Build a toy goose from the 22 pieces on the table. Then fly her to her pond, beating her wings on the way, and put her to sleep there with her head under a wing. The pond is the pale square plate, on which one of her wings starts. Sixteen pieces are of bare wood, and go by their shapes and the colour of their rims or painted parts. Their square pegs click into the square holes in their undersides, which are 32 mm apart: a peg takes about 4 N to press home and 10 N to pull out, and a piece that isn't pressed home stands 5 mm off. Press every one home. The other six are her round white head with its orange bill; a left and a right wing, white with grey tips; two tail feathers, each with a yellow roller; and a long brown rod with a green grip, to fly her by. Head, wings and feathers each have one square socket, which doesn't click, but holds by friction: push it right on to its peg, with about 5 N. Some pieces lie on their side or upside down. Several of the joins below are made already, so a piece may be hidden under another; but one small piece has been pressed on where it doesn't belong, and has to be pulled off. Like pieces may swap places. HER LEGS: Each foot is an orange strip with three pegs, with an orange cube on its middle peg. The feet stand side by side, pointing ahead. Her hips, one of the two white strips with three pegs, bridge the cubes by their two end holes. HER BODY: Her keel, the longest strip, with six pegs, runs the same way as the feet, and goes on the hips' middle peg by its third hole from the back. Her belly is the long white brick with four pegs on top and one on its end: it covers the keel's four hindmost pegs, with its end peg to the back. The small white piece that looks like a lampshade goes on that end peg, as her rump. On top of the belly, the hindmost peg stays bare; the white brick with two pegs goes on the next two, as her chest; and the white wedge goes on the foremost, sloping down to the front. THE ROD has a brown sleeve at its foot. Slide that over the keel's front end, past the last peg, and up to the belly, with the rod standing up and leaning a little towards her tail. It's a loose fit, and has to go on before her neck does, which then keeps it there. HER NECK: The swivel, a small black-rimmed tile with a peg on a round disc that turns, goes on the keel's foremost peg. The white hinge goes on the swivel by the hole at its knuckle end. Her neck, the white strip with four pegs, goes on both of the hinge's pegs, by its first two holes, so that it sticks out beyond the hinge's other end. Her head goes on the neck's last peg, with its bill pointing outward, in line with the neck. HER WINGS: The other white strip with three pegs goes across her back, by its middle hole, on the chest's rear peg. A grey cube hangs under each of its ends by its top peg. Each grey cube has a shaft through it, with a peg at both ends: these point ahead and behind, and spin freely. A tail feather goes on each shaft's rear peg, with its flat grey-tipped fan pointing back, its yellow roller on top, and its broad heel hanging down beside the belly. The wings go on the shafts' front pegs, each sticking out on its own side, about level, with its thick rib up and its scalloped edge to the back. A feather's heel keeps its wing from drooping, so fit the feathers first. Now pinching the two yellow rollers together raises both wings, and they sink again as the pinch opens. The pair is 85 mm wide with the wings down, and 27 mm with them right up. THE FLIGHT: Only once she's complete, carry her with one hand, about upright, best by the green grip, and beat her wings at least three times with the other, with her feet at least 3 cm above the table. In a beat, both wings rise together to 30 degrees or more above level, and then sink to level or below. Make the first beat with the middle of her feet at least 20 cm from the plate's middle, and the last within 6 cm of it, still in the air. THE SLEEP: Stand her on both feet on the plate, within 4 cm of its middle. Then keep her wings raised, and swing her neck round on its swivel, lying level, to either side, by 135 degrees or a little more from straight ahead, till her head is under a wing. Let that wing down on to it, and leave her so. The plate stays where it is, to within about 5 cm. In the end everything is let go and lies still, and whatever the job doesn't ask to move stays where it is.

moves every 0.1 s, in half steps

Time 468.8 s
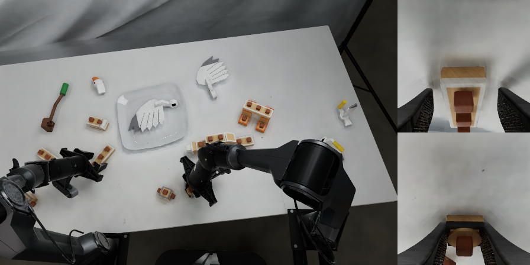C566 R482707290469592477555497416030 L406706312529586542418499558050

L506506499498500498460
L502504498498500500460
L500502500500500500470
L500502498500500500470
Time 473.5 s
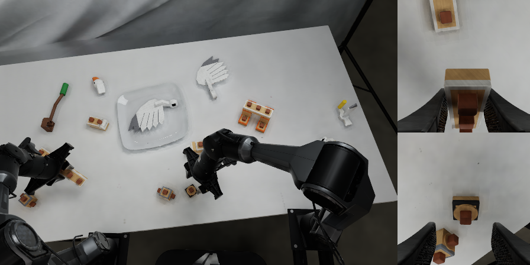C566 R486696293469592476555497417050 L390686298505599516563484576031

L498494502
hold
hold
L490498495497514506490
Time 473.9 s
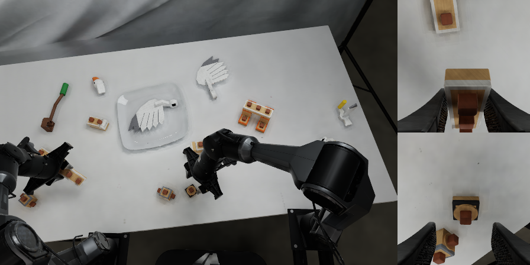C566 R486696293469592476555497417050 L389685298504599516563485576031

L481498488493528511490
L474498483488540515490
L472500483486546515490
L470502483484546514490
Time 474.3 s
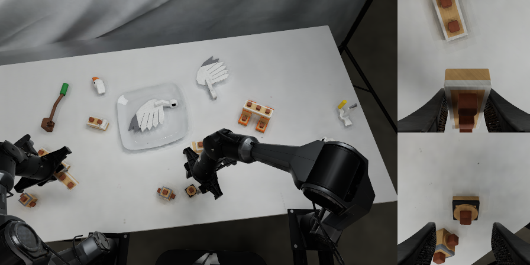C566 R486696293469592476555497417050 L385683296499599511578494563031

L470506481481546512490
L468510480479546512490
L468510480479546510490
L466512480477544510490
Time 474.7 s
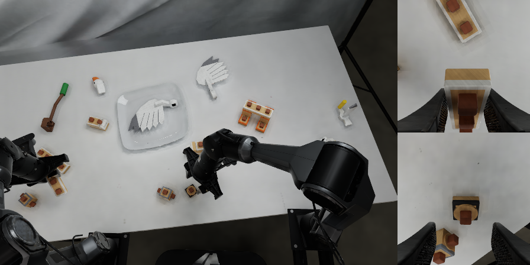C566 R486696293469592476555497417050 L380683294493600503591505542031

L466512482475544507490
L466512482475544507490
L466514482473544505490
L464514482474544503490
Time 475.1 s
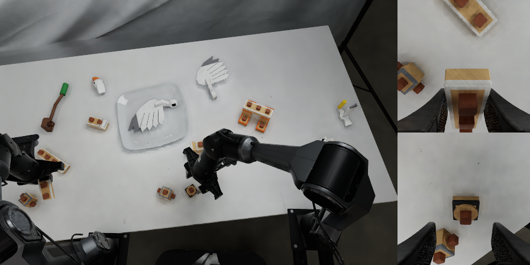C566 R486696293469592476555497417050 L374684292487599493597514518031

L464514482472544503490
L464514482472544501490
L464514482470544501490
L464514482470542501490
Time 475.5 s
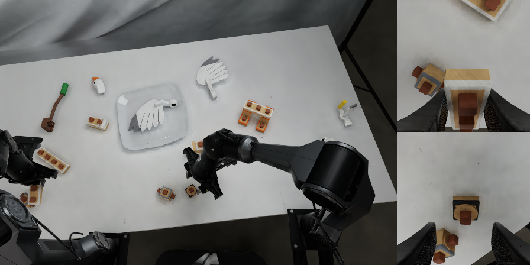C566 R486696293469592476555497417050 L368685291482597483598517493031

L462514482468542499490
L462512482468542499490
L462512482468542497490
L462510482468542497490
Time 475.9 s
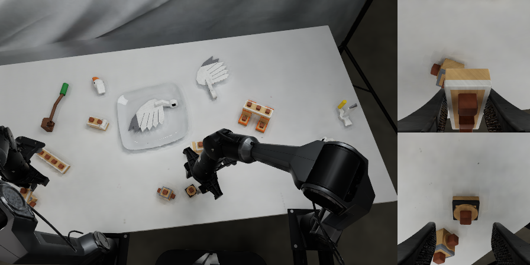C566 R486696293469592476555497417050 L362686289476593473594514468031

L462510482466540496490
L462510482466540494490
L462510482466538494490
L473510485474528495490
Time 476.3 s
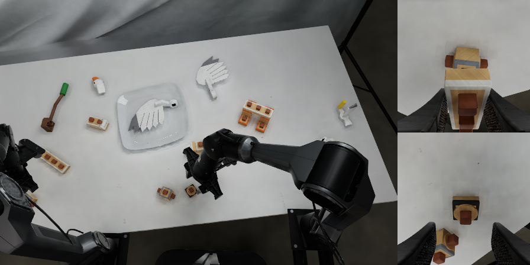C566 R486696293469592476555497417050 L355686287471589464585507448031

L482514484482516496490
L488516483488508497490
L490518481490504495490
L490520481492504495490
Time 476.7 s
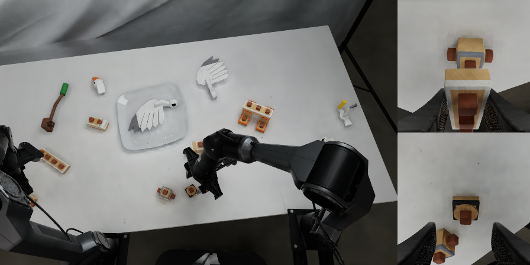C566 R486696293469592476555497417050 L353687285469587461583504444031

L492522483492504495490
L492522483494506495490
L494524483494506495490
L497522488494506495490
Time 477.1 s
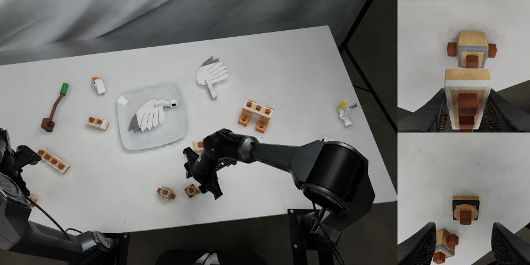C566 R486696293469592476555497417050 L351688283469586460583503444031

L501520490494504495490
L503518492494504495490
L505518494494504495490
L505518494494504495490
L505516494496504496490
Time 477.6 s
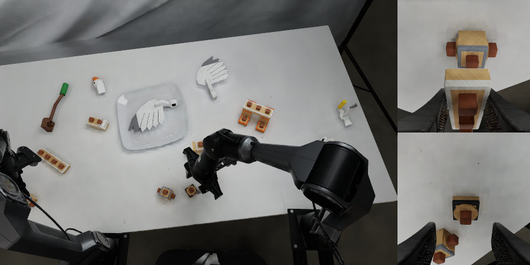C566 R486696293469592476555497417050 L351689283470586459582502443031

L505514494
L504508498
L502504498
hold
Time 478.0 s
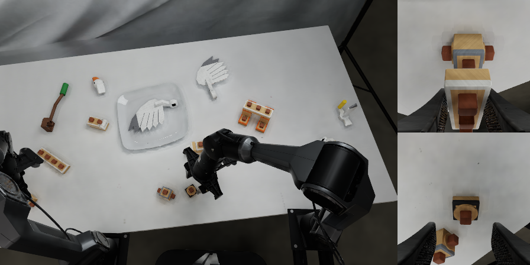C566 R486696293469592476555497417050 L351690282470586459581500442031

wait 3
L510504515
L523508529
L530510537
L532510540
L525506529
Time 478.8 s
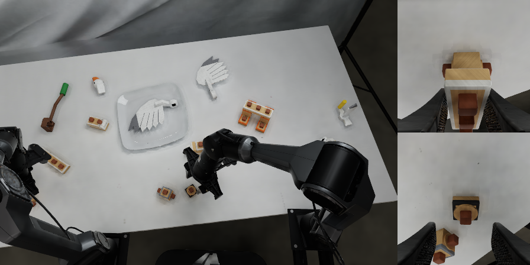C566 R486696293469592476555497417050 L355693287469586459580500440031

L522502524
L520500522502494502490
L518500520
L518500518
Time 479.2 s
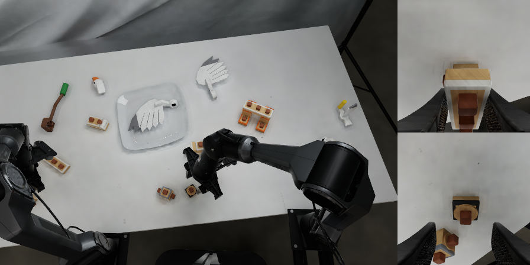C566 R486696293469592476555497417050 L357694290469586459580501440031

L516500518
L513500513
L509502509
L505504507
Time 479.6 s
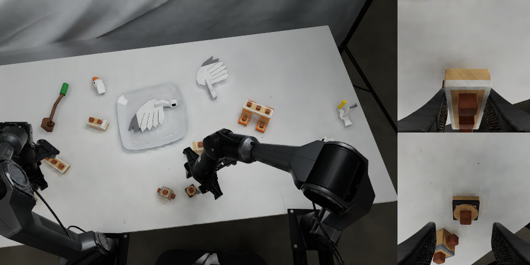C566 R486696293469592476555497417050 L359695291469586459580501441031

L506504505
L505504507
L503502506
L503502506
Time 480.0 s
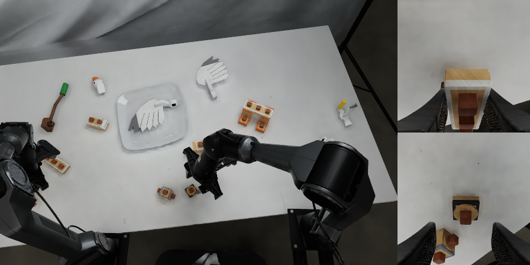C566 R486696293469592476555497417050 L359695291469585458581501441031

L503500506
L503500506
L503500508
L503500508
L503500506
L503498506
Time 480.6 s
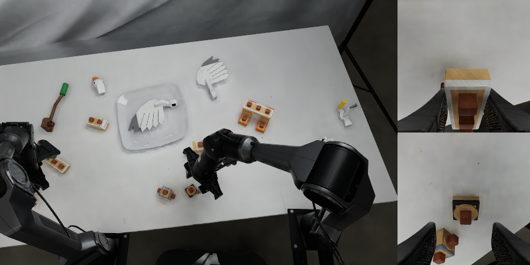C566 R486696293469592476555497417050 L359696291469585458581501442031

L501498506
L500498504
hold
hold
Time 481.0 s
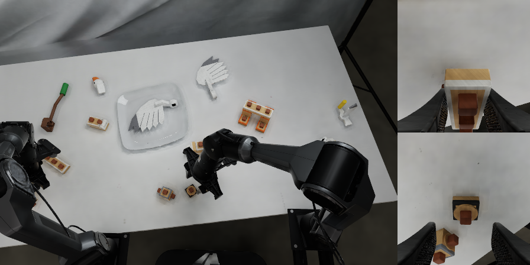C566 R486696293469592476555497417050 L359695292469586459582501442031

hold
L500498500
L500498502
L500502500
L500504498
L502506498
L502508498
L502510498
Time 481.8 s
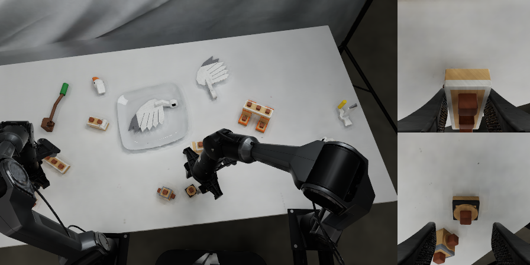C566 R486696293469592476555497417050 L359696292469586459582502442031

L502512498
L502510496
L502508496
L502508496
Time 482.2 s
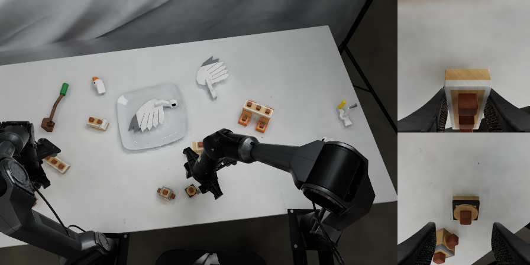C566 R486696293469592476555497417050 L359696292469586459582502443031

L503508494
L503506494
L503504494
L500502496
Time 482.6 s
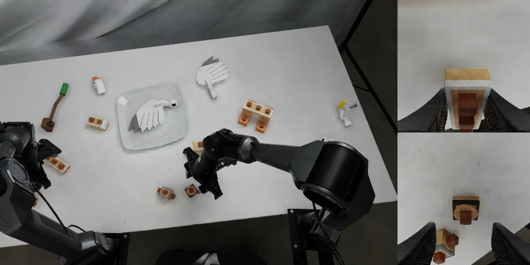C566 R486696293469592476555497417050 L359697292470586459582502443031

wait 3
L498504498
L498506498
L500512498
L504516500500498496490
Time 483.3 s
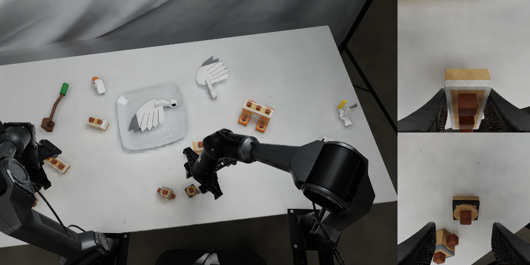C566 R486696293469592476555497417050 L359697292469586459582502442031

L504518500
L506520501503498494490
L508522503503498494490
L510522503503498494490
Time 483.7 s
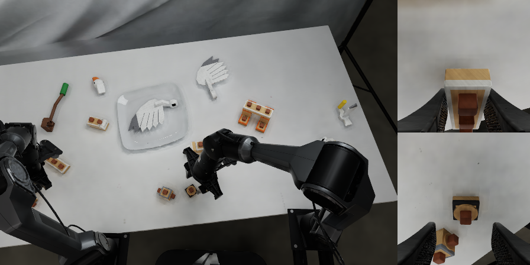C566 R486696293469592476555497417050 L359698292470586459581501442031

L510522501503498494490
L510518501503496494490
L510518501503496494490
L508518501503496494490
L510518501503496494490
L510518501503496494490
L510516501503498494490
L508516501503498494490
L508516501503498494490
L512518503503500494490
L515520508503502494490
L517524508503500492490
L517528508503500490490
L517528506503500492490
L517526506503500492490
L517526506503498492490
L517526506503500492490
L515526506503500492490
L515524506503498492490
L515524506503498492490
L515524506503500492490
L515524506503500492490
L515524506503498492490
L506506503502500496490
L498486502500502502490
L500484502
L502480502
L502470504
L502458504
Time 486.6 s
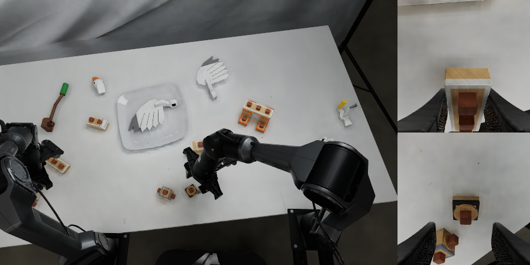C566 R486696293469592476555497417050 L360698292470586459581500441031

L500446502504500500490
L496438500
L494442499508498503490
L494448497508498503490
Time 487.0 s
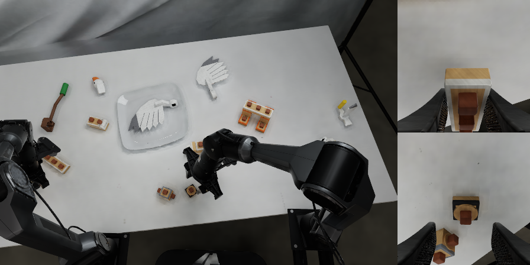C566 R486696293469592476555497417050 L360693292470587461580501440031

L496460500506498503490
L496470500
L496476500
L494476499
L494476499
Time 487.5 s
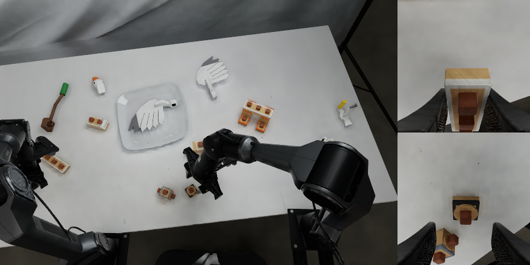C566 R486696293469592476555497417050 L361691292470587462580501440031

L494476499
L496480500
L498488500
L498494500
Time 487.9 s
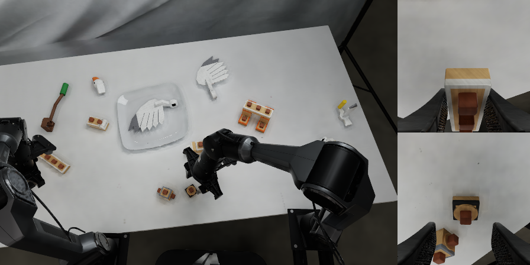C566 R486696293469592476555497417050 L360688292469587462581503441031

hold
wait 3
R516492524508498503500 L513498507500512500490
R533484548515492506500 L525496513500522500490
R542480561517490506500 L533496516500528500490
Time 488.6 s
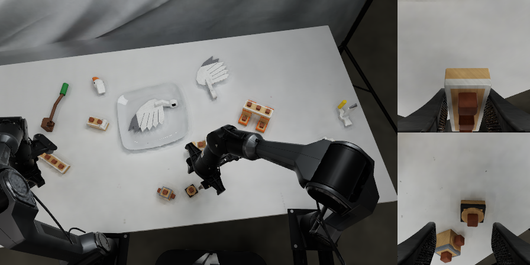C566 R488693297467592480556502417050 L362687293468588464578503437031

R546482559520488504500 L544500517500538500490
R547484553518490502500 L552502520500546500490
R535492532512492501500 L558502520500552500490
R521500512506494499500 L560502519502554498490
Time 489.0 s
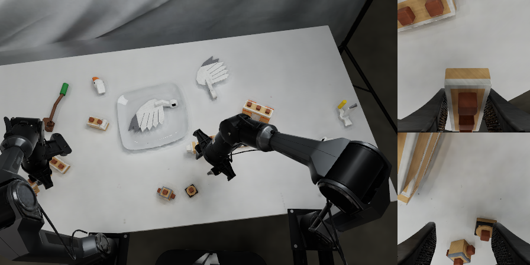C566 R494690306465593487559511420050 L371686296461588473562503421031

R510504499 L561502517502554500490
R507504495 L561504515500554500490
R505504494 L563506513500554500490
R505504492 L563506513500554500490
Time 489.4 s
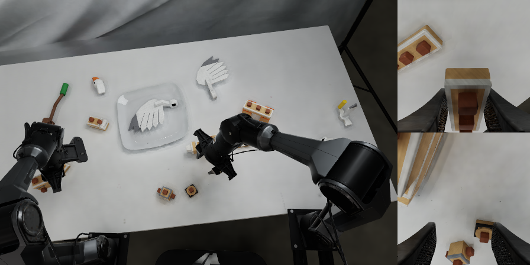C566 R494690306466593488560511420050 L382685298456589485538503407031

R505504494 L563504511500554500490
R502502496 L563504511500554500490
L565504509500554500490
L565506509502554500490
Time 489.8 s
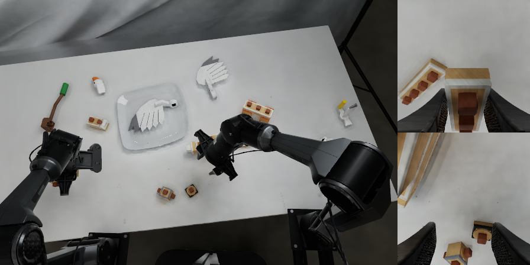C566 R495690306466593487560511421050 L393685299455589498511503401031

L568506507502554500490
L568506505500554500490
L568506503500554500490
L568506501500554500490
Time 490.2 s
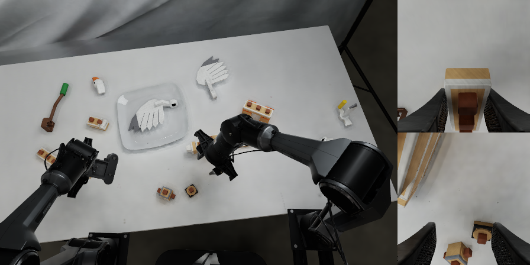C566 R495690306466593487560511421050 L404684299456589511482504402031

L568506501500552500490
L566508501500552498490
L566508499500552498490
L567508497500554498490
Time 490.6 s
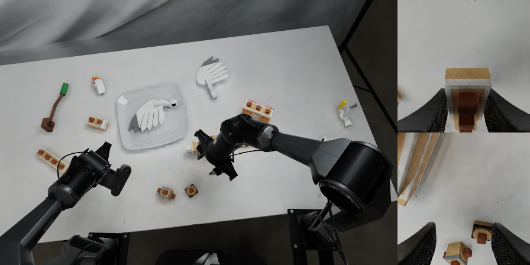C566 R495690306466593487560511421050 L415684299461589523456504410031

L569510495500552498490
L569510493500552498490
L569510491500552498490
L569508491500552498490
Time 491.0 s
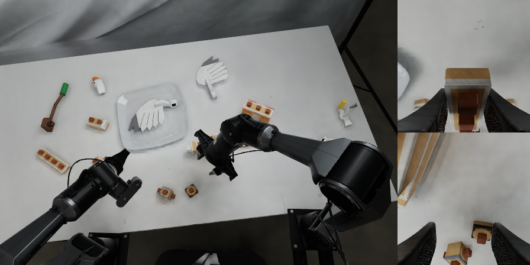C566 R495690306466593487560511421050 L426684298469589533433504426031

L569508491500552498490
L570510489500552498490
L570510487500552498490
L568510485500552498490
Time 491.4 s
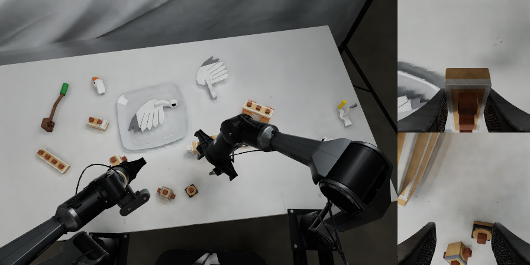C566 R495690306466593487560511421050 L436684296480589541415505448031

L568510485500552498490
L566510485500552498490
L566510483500552498490
L566508483500554498490
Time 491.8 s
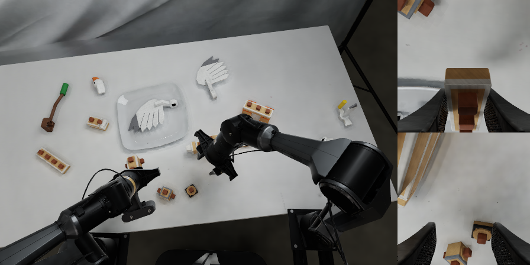C566 R495690306466593487560511421050 L447684294492589545404505473031

L566510483500554498490
L564510483500552498490
L564508481502552498490
L565508479502552498490
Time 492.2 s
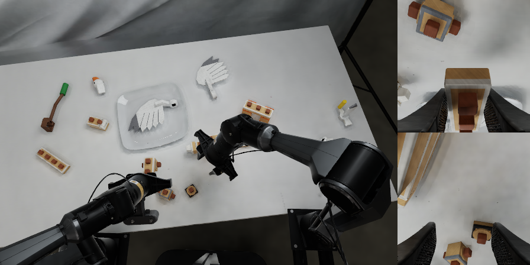C566 R495690306466593487560511421050 L456684292505588546400506501031

L546508483502536498490
L542510482502534500490
L538512482502532500490
L538512482502534500490
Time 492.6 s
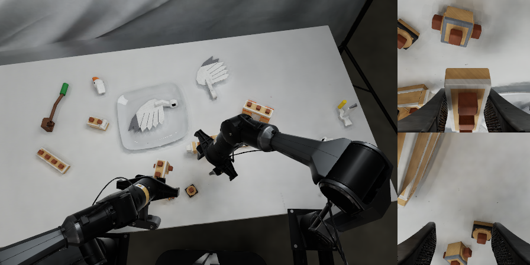C566 R495690306466593487560511421050 L463683289514587546402506519031

L528520487502530502490
L517528490502524504490
L511532491499520506490
L509534493501518506490
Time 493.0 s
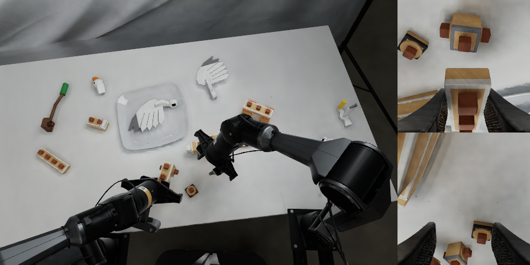C566 R495690306466593487560511421050 L465686288518587545404505529031

L507532495501518506490
L506530497501518508490
L506526497501514506490
L504520496502512504490
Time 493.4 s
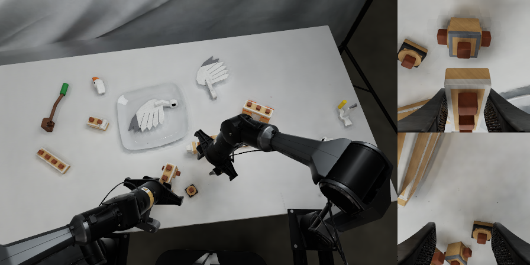C566 R495690306466593487560511421050 L465688288519587545406502535031

L505516494500508502490
L503516494500506502490
L503514494498506502490
L503514494
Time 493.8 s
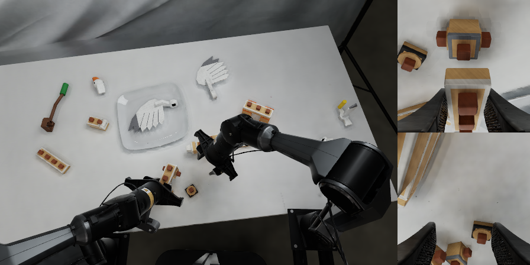C566 R495690306466593487560511421050 L466689288519587545407501537031

L503510494
L502508496
L500504498
hold
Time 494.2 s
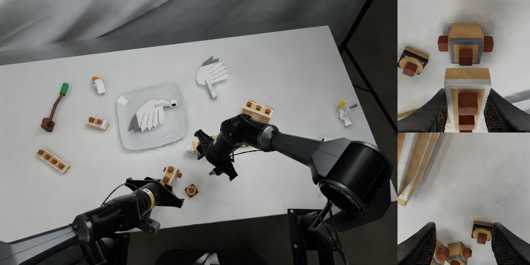C566 R495690306466593487560511421050 L466690288519587544407501538031

hold
hold
L500508500
L502514498
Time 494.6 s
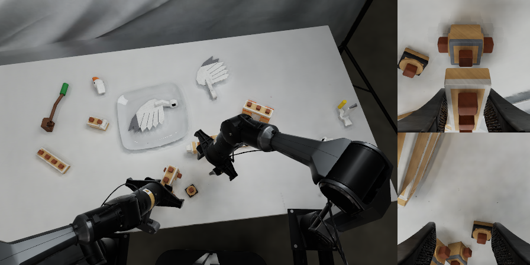C566 R495690306466593487560511421050 L466691287519588544408501539031

L502514498
L502512500
L502514502502498500490
L502512502
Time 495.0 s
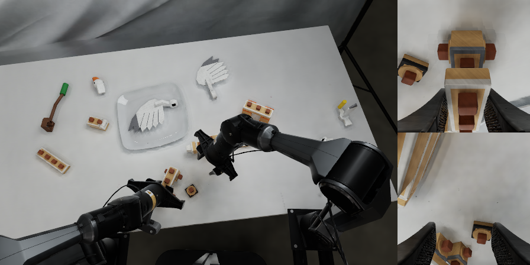C566 R495690306466593487560511421050 L466693287519588544408500539031

L502510502
L500510504
L500508502
L500506502
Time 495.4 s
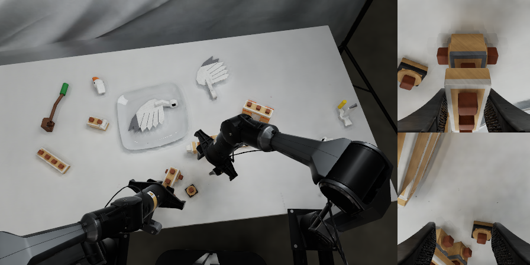C566 R495690306466593487560511421050 L466695287519587545408500539031

L500504502
hold
hold
hold
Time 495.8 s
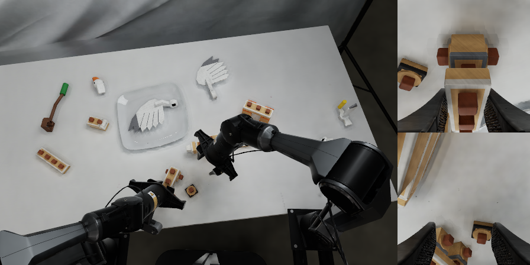C566 R495690306466593487560511421050 L466695287519587545408500539031

hold
hold
L498502504
L497500508
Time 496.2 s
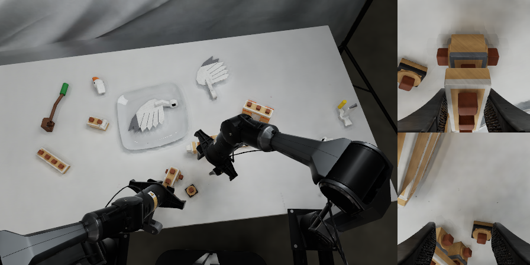C566 R495690306466593487560511421050 L466695288519587545408500538031

L499500508
L499498506
L500502504
L500506504
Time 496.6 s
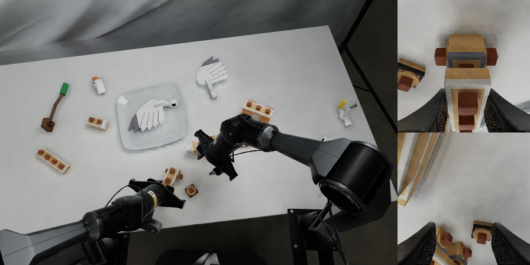C566 R495690306466593487560511421050 L466696288519587545408500539031

L500508500
L500508498
L500508498
L500508500
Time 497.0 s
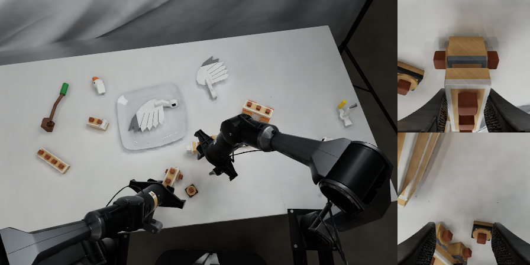C566 R495690306466593487560511421050 L466697288519587545407500538031

L500504500
hold
hold
hold
L498506502
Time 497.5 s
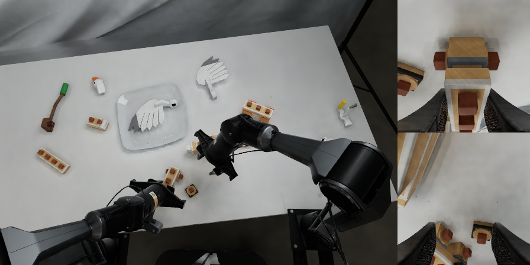C566 R495690306466593487560511421050 L466697288519587545408500538031

L498508504498498502490
L496512502
L492516499
L488516497498496504490
